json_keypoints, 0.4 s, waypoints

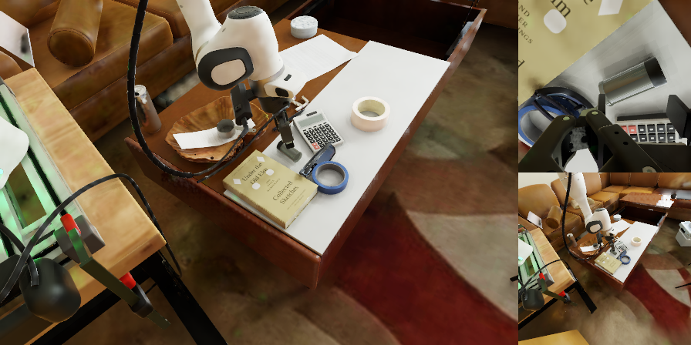R 558 -145 74, 11 -19 -97, 53 84 -11, 61. Camera 141 -592 699, 36 51 -78, 75 -65 -9
{"arm": {"points": [544.5, -121.5, 190.6, 536.3, -179.1, 78.0, 579.4, -110.6, 69.2]}}

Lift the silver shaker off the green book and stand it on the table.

{"arm": {"points": [543.7, -89.8, 186.6, 517.8, -158.8, 83.5, 592.7, -128.3, 76.3]}}
